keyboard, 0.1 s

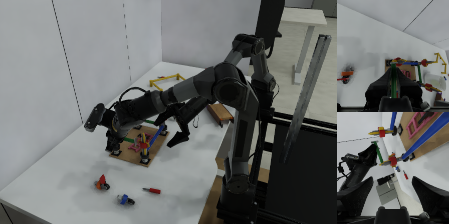R -13 526 675, -71 36 -61, 40 91 7, 99. L -174 516 654, -34 75 56, 33 -47 82, 12. Camera 643, 0 55 84, 100 0 0

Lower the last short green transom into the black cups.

L> f7 x12
